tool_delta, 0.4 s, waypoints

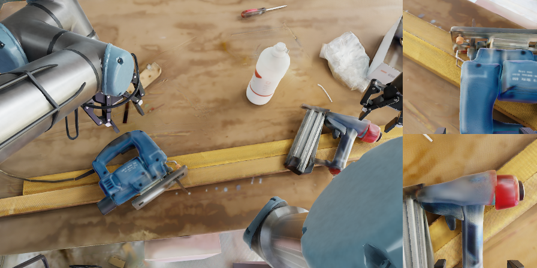R 448 582 306, -8 99 -14, 87 0 -49, 58. L -143 627 314, 34 86 -38, -74 0 -67, 68. Camera 755, 5 91 41, 100 -6 0

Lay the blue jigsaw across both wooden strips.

R500500500500500500501 L499502470500499500499
